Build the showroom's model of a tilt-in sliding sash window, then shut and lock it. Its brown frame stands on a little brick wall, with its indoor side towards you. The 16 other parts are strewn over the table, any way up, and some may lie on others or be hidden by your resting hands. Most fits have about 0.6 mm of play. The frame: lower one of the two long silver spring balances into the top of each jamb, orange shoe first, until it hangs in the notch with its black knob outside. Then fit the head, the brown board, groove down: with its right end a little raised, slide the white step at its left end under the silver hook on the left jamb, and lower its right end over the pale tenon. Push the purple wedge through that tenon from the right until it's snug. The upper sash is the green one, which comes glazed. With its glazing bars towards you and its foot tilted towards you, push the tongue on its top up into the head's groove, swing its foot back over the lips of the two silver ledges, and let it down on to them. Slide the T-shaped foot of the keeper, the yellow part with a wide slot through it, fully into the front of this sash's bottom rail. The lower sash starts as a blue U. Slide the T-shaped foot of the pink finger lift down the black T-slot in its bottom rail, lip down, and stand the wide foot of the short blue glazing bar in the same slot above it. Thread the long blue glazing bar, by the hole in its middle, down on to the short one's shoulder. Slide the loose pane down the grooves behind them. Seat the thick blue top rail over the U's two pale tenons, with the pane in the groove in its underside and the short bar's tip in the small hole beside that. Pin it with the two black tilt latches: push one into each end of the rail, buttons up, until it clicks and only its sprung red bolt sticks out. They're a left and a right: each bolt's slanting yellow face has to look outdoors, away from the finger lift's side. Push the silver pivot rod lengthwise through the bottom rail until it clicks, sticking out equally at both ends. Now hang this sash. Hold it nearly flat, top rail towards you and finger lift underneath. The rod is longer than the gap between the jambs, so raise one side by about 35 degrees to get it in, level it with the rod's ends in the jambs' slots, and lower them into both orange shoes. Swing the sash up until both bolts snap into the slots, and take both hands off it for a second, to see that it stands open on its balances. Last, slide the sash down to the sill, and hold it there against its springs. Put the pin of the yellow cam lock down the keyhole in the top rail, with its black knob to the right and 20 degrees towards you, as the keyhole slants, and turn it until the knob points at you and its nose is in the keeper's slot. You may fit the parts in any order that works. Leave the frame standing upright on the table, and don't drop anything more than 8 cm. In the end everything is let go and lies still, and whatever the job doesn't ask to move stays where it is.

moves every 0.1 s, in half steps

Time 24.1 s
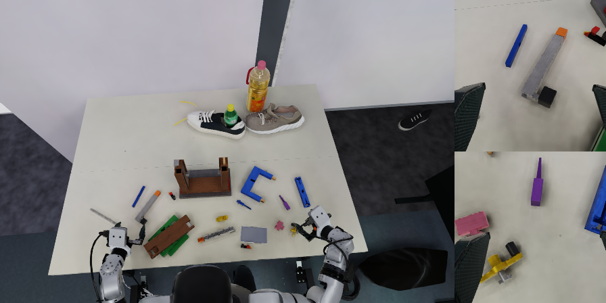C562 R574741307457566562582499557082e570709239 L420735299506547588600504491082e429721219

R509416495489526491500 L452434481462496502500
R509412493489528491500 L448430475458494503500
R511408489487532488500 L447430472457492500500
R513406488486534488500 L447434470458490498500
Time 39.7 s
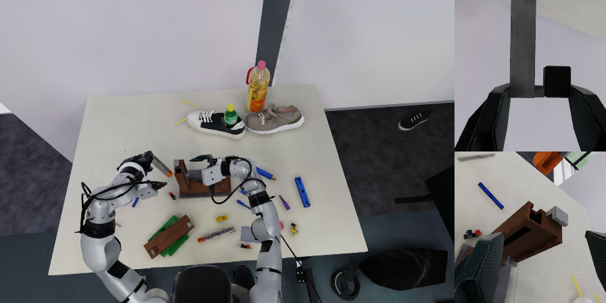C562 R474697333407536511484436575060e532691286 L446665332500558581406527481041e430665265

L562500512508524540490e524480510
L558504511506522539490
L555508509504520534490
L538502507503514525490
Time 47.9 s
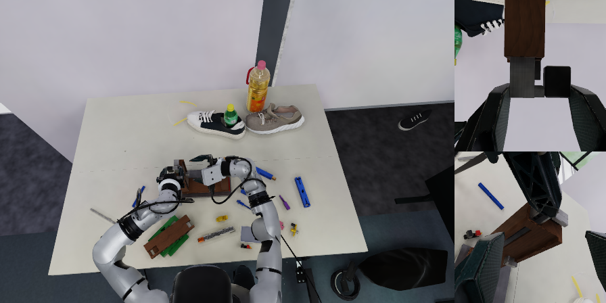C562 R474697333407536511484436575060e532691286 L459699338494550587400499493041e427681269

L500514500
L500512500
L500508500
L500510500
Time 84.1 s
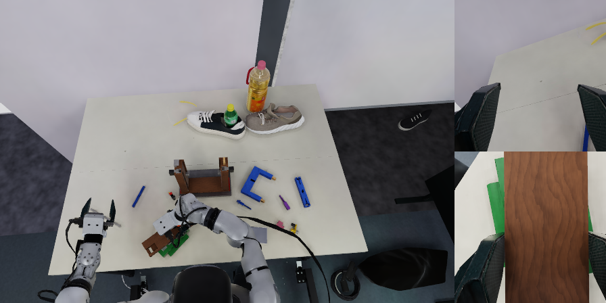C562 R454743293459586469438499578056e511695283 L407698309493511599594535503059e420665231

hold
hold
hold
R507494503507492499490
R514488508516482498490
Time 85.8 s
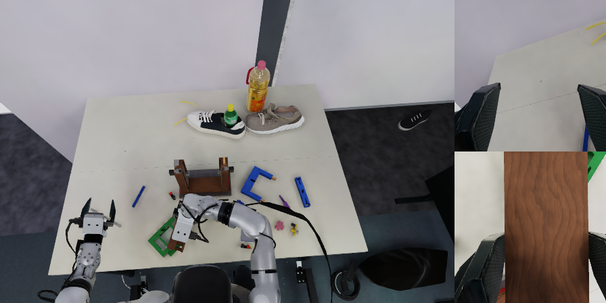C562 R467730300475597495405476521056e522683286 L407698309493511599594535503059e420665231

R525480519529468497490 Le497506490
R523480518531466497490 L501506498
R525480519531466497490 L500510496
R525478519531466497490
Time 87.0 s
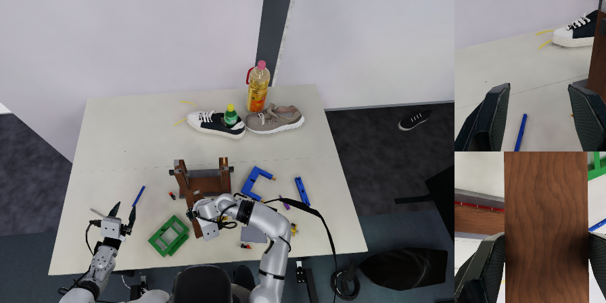C562 R479719307473592526412487455056e535675284 L427704307516514598597514482044e419667230

R514482514522478500490 L568522491496522477500
R515480517522476500490 L575522489494524476500
R515482517520480499490 L569520489496522479500
R515480517522480500490 L571520490496522479500
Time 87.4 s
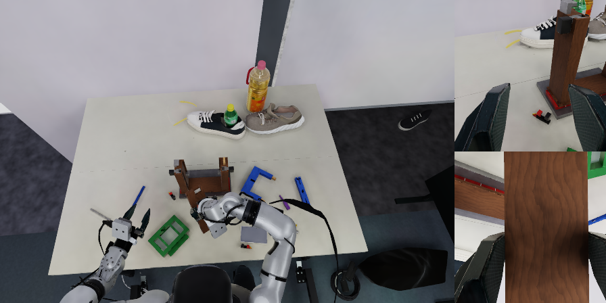C562 R481717309469589532419493442056e538674283 L438708306530513595595501470044e417671232

R516478515523476501490 L577522490494524476500
R516482515520480499490 L568520491496520479500
R514486514518482499490 L571520490496522479500
R514486514517482500490 L578520488496524477500
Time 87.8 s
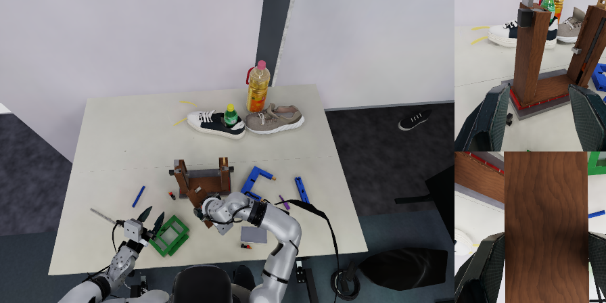C562 R483714310465586537427500432056e541673282 L448711305541511591591489460044e415675235

R514488514515486500490 L569518489496522479500
R509494510509494499490 L570518487495522481500
R503498508 L577520486496524479500
R503498508 L570516487497522480500
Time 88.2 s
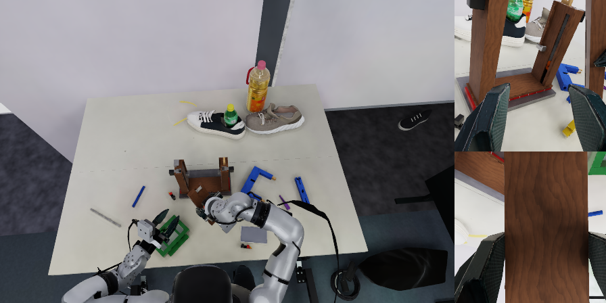C562 R485713311463584540432504427056e543673281 L462715303555506583581474448044e414684239

R503498508 L563514489497520481500
R503498508 L556516488496518483500
R501500507 L558514489498518484500
R502500505 L548508489498516488500
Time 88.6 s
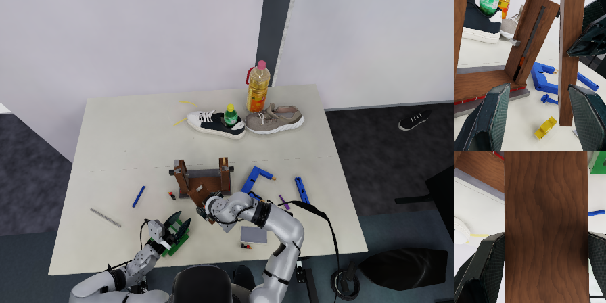C562 R485712312463584540431504428056e543673281 L471718302563501578573465442044e414692243

L540506490499514491500
L536504491499512491500
L533502492501512492500
L529500492500510494500
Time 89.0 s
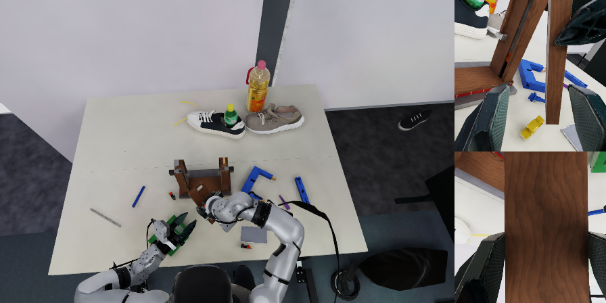C562 R485712312463584540431504428056e543673281 L475719301566499575569461439044e415696245

L526498493500510494500
L527496492500510494500
L526498493500510494500
L522498494500508494500
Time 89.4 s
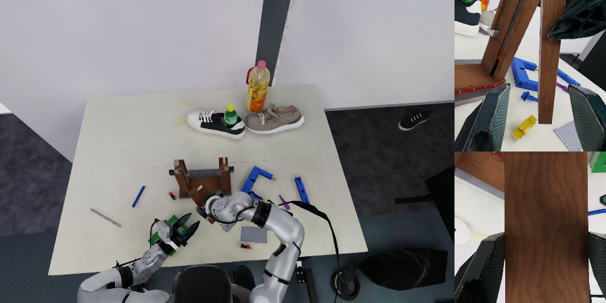C562 R485712312463584540431504428056e543673281 L478720301568498573566459437044e415698246

L517496494501506496500
L513492494501506498500
L511492494
L511492494
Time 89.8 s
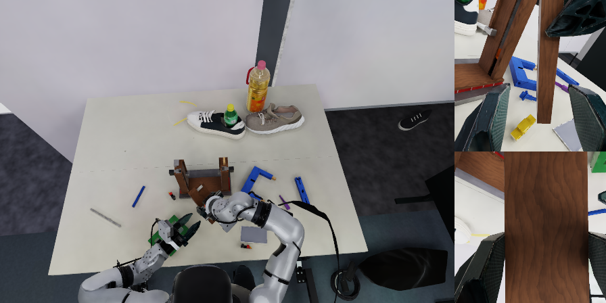C562 R485712312463584540431504428056e543673281 L479720300569498572565459436044e415699246

L511492494
L510494496
L507496499
L503498499
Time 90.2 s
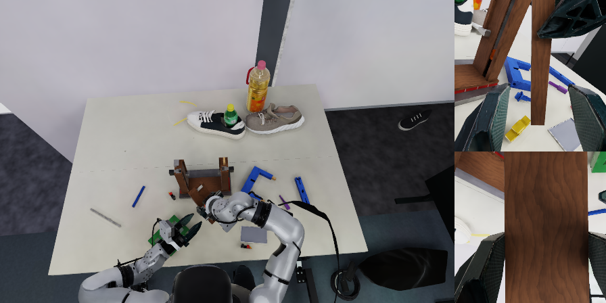C562 R485712312463584540431504428056e543673281 L480720300570497571564458435044e416699246

hold
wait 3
L514498512501500498494
L528496526501500496494
L529498531
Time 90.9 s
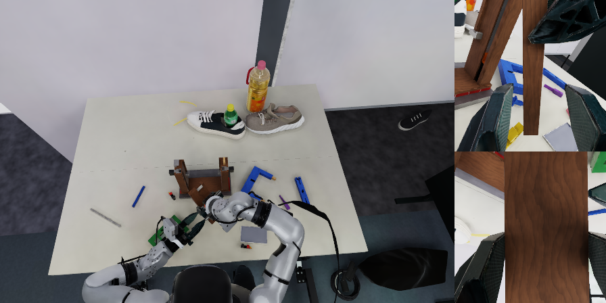C562 R485712312463584540431504428056e543673281 L483719301571495570562457434039e417701248

L519500529
L515500528
L516500526
L510500519
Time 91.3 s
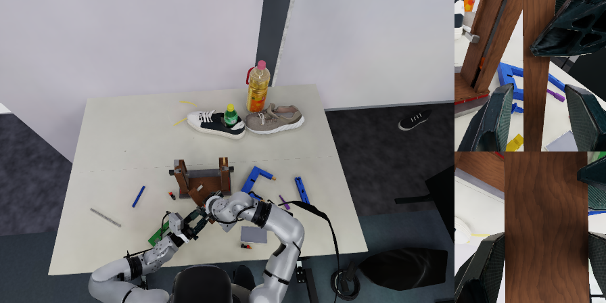C562 R485712312463584540431504428056e543673281 L487719306571495570562457434039e419703253

L509500516
L509498516
L510496519
L505496515
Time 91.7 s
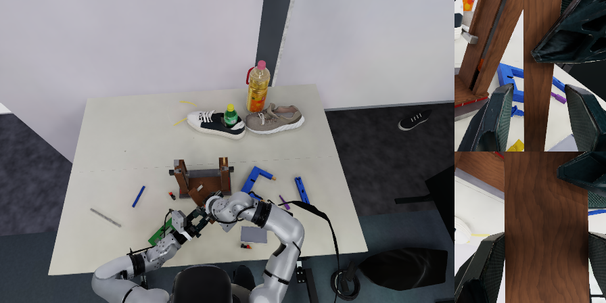C562 R485712312463584540431504428056e543673281 L489719307571496570562457434039e420704254

L507496516
L509496516
L505496515
L500496511
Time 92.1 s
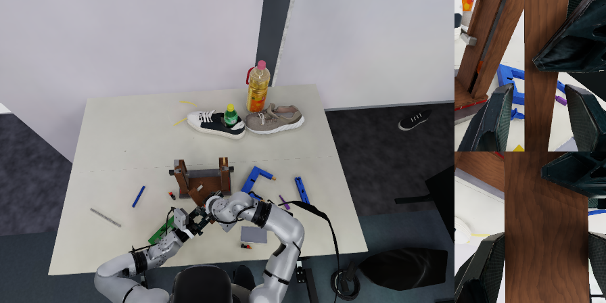C562 R485712312463584540431504428056e543673281 L490719309571496570562457435039e421705256

L497496507
L500494506
L500494506
L500494506500498500461
L499496504500498500461
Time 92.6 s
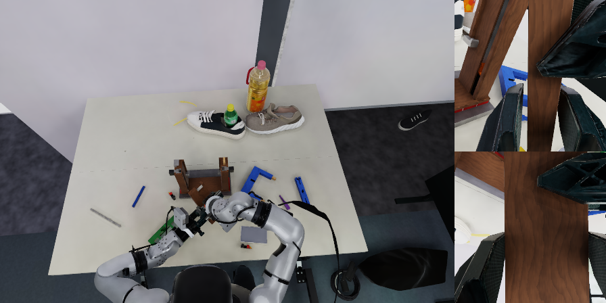C562 R485712312463584541431504428056e543673281 L490719310570496571563457435020e421705256

L499498502500500500477
L501498498501500498485
L501498498501500498485
L501498498501500498485
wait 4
R500500500500500500514
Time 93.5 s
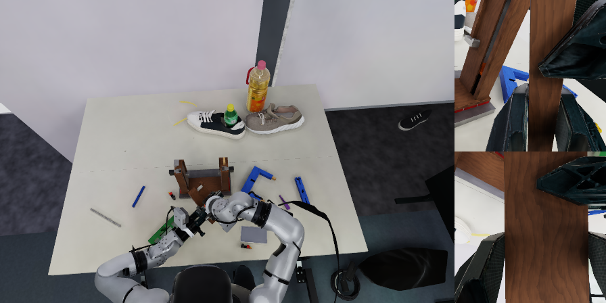C562 R485712312463584541431504428056e543673281 L490719310570496571563457436016e421705256

R500500500500500500507
hold
hold
hold
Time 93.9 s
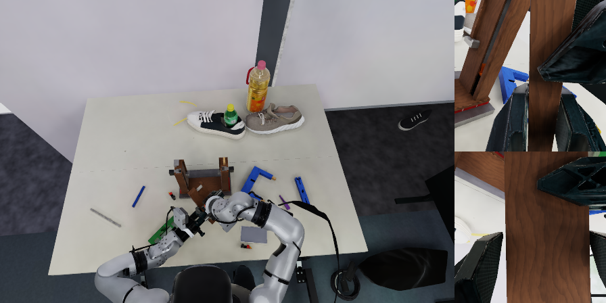C562 R485712312463584541431504428062e543673281 L490719310570496571563456436016e421705256

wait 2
R506486491
R512472486
R516462476
R517460474
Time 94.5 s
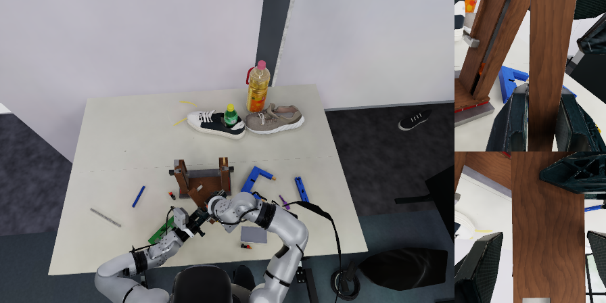C562 R487708311463583541430504429062e545671279 L490719310570496571563456436016e421705256

R509476482
R503492488
R498500495
R498500495
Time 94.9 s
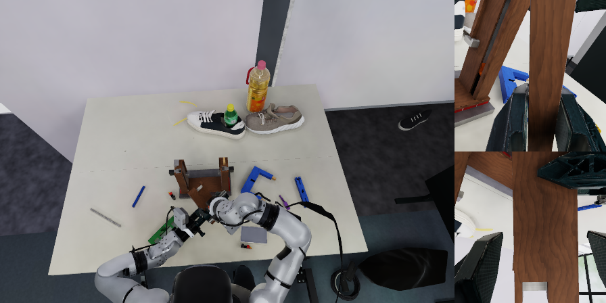C562 R488705309463583541430504428062e546669278 L490719310570496571563457436016e421705256

hold
hold
hold
hold
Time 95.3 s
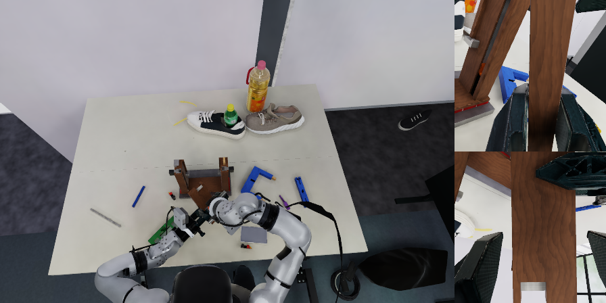C562 R488705308463583541430504428062e546669278 L490719310570496571563457435016e421705256

R493490491496504511500
R488478482491510522500
R482466475487514533500
R480464470481518536500
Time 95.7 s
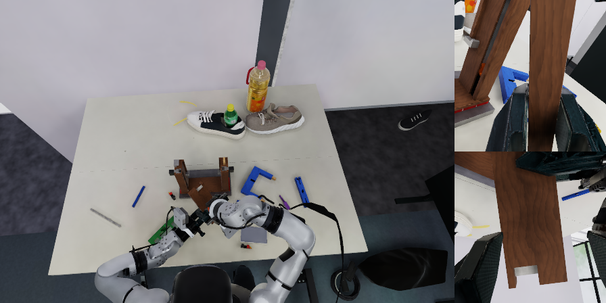C562 R486701306455580539427492433062e549668276 L490719310570496571563457435016e421705256

R481464471479520537500
R483464472478520534500
R484466476478522534500
R486468477476522533500
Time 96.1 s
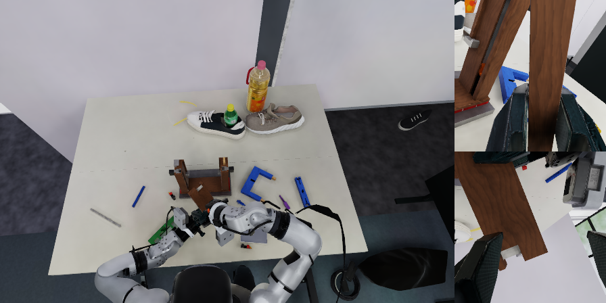C562 R483694301444574537423469444062e552668273 L490719310570496571563457435016e421705256

R489468480474524533500
R491470484475524531500
R493472486473526530500
R494474489474526528500
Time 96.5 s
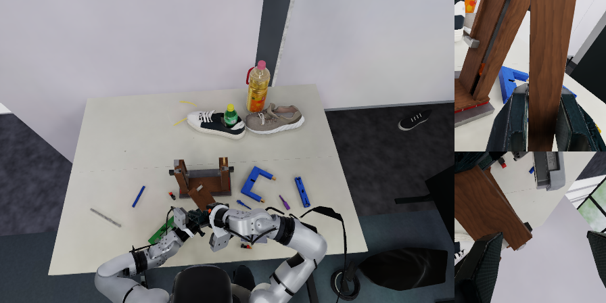C562 R482689298437569535423450459062e555668271 L490719310570496571563457435016e421705256

R496476494472526527500
R497476497472526527500
R498478499472528527500
R499480502471528525500
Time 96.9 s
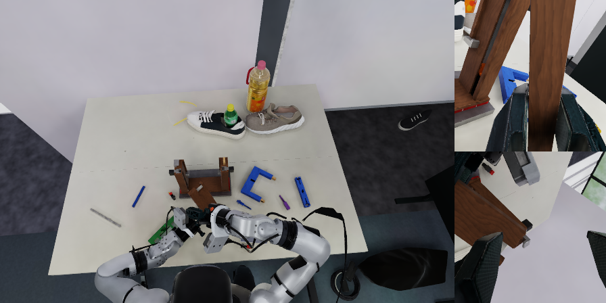C562 R481685297432564535428434480062e556668270 L490719310570496571563457435016e421705256

R498482506471528525500
R499482508471528525500
R502484512473530524500
R503484514473530524500
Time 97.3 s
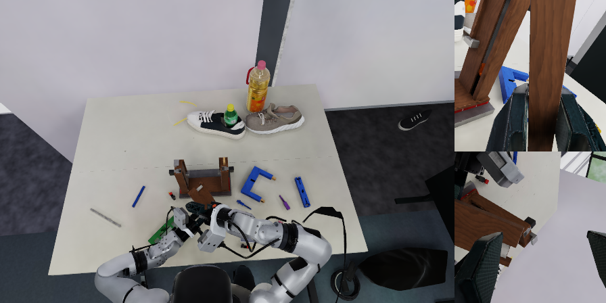C562 R480681297429560536438422507062e557667269 L490719310570496571563457435016e421705256

R501488518474530522500e497506507
R503488520472532521500e494504510
R504490523472532521500
R505492526473534519500
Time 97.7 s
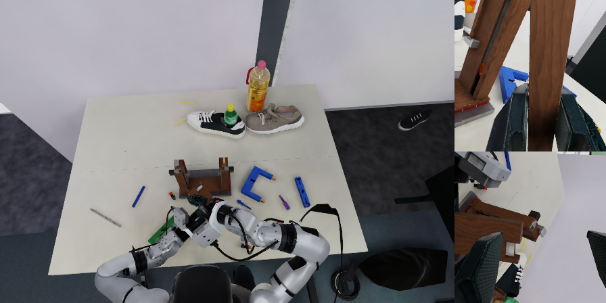C562 R480679300428557540451418530062e556667270 L490719310570496571563457435016e422706256

R501494529475534520500 L526506515498490495490
R503494531477534519500 L552512527496480490490
R504496527484524513500 L545510522497484492490
R502496527485524511500 L537500526497478492490
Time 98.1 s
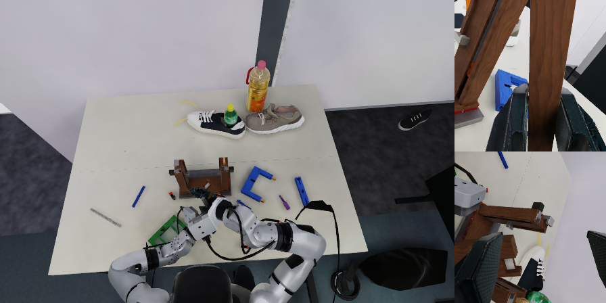C562 R480679304430557544465420548062e553666272 L498720313563494577566452442016e429713261

R501496530484526513500 L549492528496472488490
R501496529487524512500 L555488520498478484490
R501498535484530513500 L540474525499472482490
R498496538484534513500 L540462525497468480490
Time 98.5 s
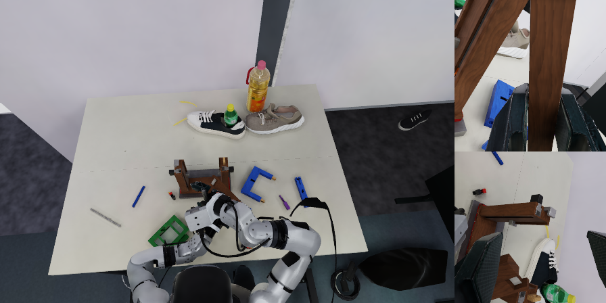C562 R479679308433557548477423560062e549665274 L507718317550491586569444454016e441719265

R493498545481538514500 L544444520497468471490
R492500551480542513500 L529442520495466470490e588522505
R485504554480544511500 L515442521494468467490e579514502
R482506555481546510500 L509442521492470467490
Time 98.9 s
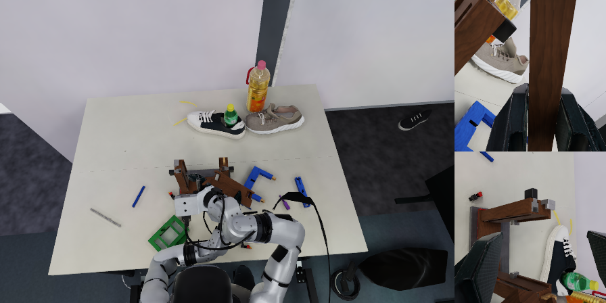C562 R476680313440559554494430571062e541664278 L513708320533486593564431467016e455722267

R475514557484548507500 L498446521490474466490
R472520560486550503500 L497444518492478462490
R466524558492550499500 L489450522490480461490
R467522560499550497500 L486454524490482461490
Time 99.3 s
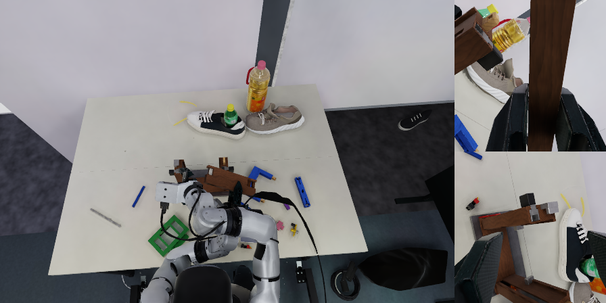C562 R467684320452565560513438577062e524664280 L513698324515487598551416482016e466721268

R476518555506546496500 L478458528489486459490
R484512552510540496500 L477462532489488459490
R501502539512528498500 L472472538487490458490
R512494529509516499500 L468478541487492458490
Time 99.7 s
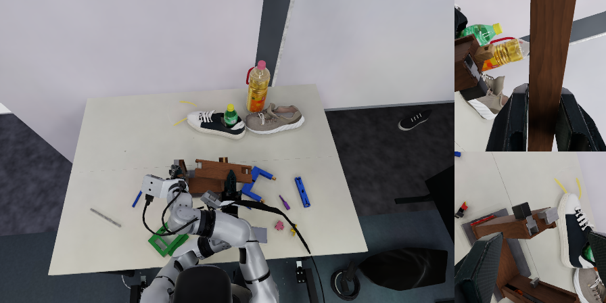C562 R461688326467565568526437573062e509666278 L507691331502491600530405491016e471717270

R514490519509508499500 L462490545489496457490e517492500
R512494513507506499500 L462496547492498456490e513496499
R510494513507504499500e505490498 L463506543495498459490
R507494509505502498500e506488496 L471512536494500465490
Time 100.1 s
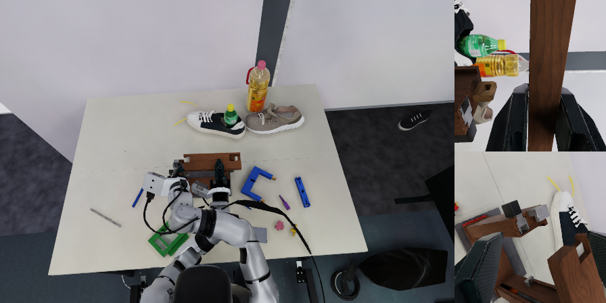C562 R462687327469563571529435570062e509666278 L497690340494498600504400498016e473716270

R505500504 L485510522497502475490
R504500506 L497516514500504483490
R503498503 L503520508501504487490
R503498503 L509520504501506492490
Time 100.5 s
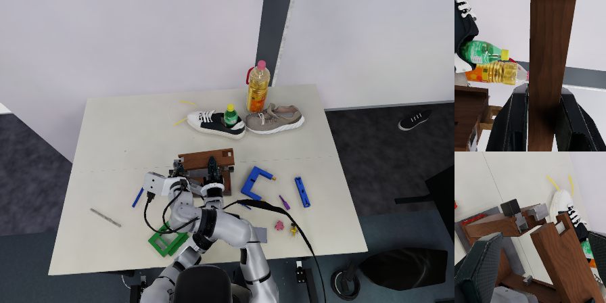C562 R462687328469563572528434570062e509665277 L492693344491500600489401499016e473717269

L515514500501506496490
L519512497503506499490
L521512496502506501490
L522512494502508501490
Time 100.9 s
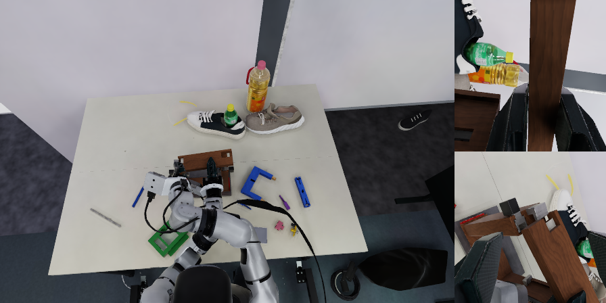C562 R462687328469563571528434570062e509665277 L491696344491500600488401499016e473718268

Re501486492 L522512494502508501490
Re501486492 L522510494502508501490
L520504493502506501490
R500504500 L520502493
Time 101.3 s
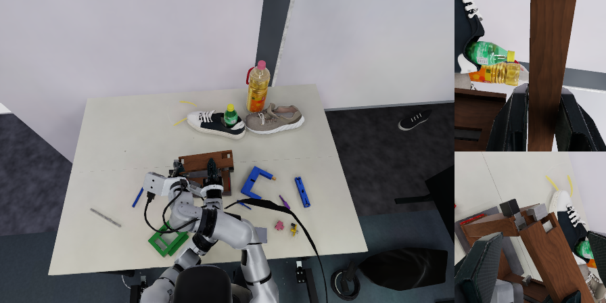C562 R462687328469563572528434570062e510663277 L491698344492499600488401498016e473719267

L520502493
L522500494499506502490
L522500494501506503490
L517498496501506503490
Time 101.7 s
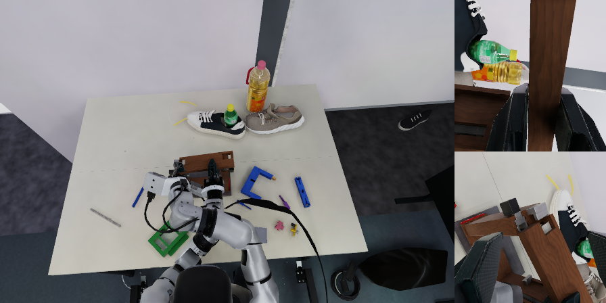C562 R462687328469563571528434570062e510663277 L492698344492500600488401499016e473719267

L512496496
L507496499
L503496499
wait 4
L494498498
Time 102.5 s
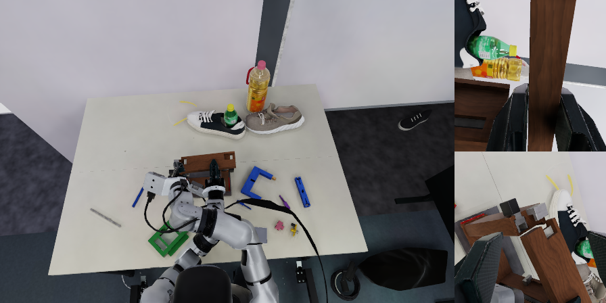C562 R462687328469563571528434570062e510663277 L493698344494500600488401499016e473719267

L488498497
L490500498
L494502500
L492504499
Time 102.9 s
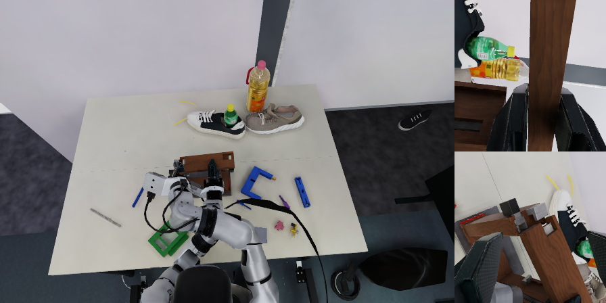C562 R462687328469563572528434570062e510663277 L492697343494499600488401498016e472720267

L487504499
L483506500
L485508500
L480508501
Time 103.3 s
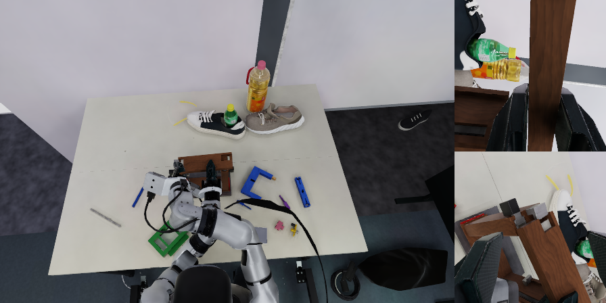C562 R462687328469563572528434570062e510663277 L491698343495499600489401498016e470721267

L478506500
L478502500
L478502500
L482502501
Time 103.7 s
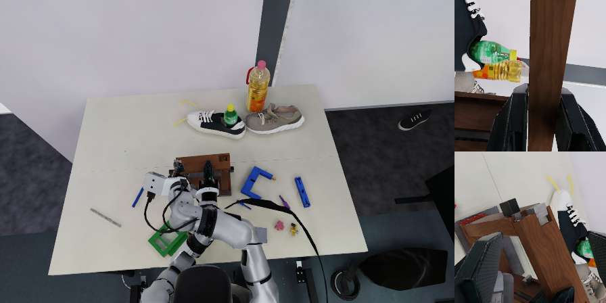C562 R462687328469563572528434570062e510663277 L488699343496499600489401499016e468722266

L484500502
L491500501
L493500501
L493500501
L493500501
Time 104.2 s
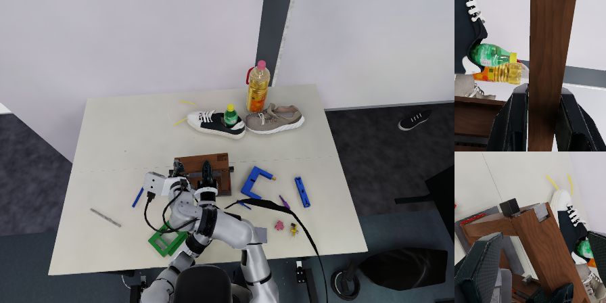C562 R462687328469563572528434570062e510663277 L487699343495499600488401499016e468722266

L493500501
L496500500
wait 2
L500506500501498503490
L500510500499498508490
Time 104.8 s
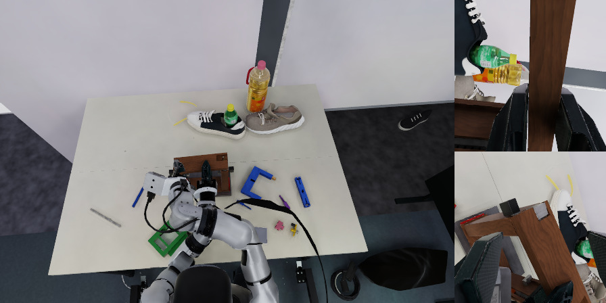C562 R462687328469563572528434570062e510663277 L487699343494499600489401499016e467722266

L502514501499498513490
L502518501498500516490
L502518501498500516490
L504520500498500516490
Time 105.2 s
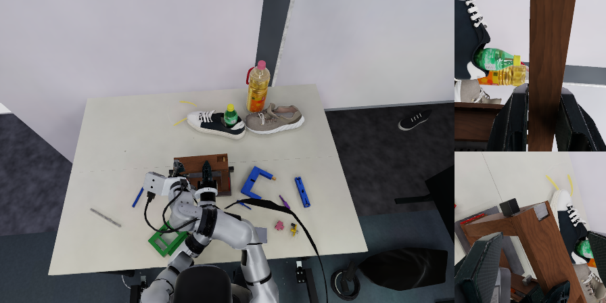C562 R462687328469563572528434570062e510663277 L487701343494499600496400499016e467722266

L502518501497500512490
L502510501500500506490
L502506501
L500506500
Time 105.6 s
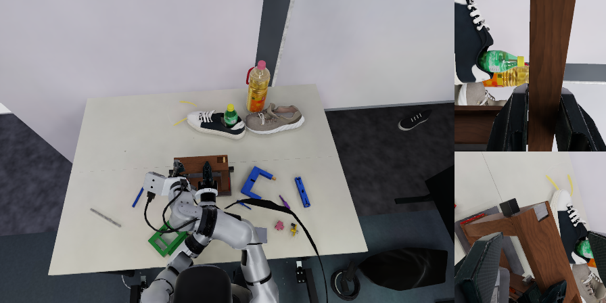C562 R462687328469563572528434570062e510663277 L487702343494498600500400498016e466723266

L503506499
L503506499
L501506498
L502504501
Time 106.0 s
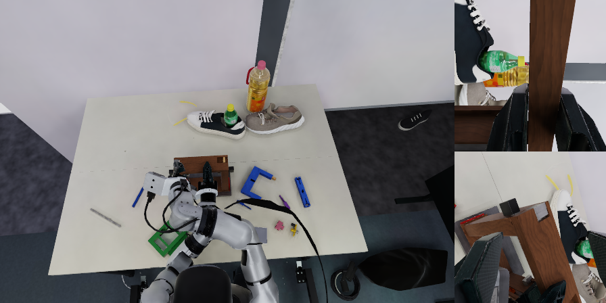C562 R462687328469563572528434570062e510663277 L487702343494498600500400498016e466723266

L500504500
L500504500
hold
hold
hold
L500500500
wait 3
L500498500502500501518
L500498500502500501518
L500498500502500501514
L499494502
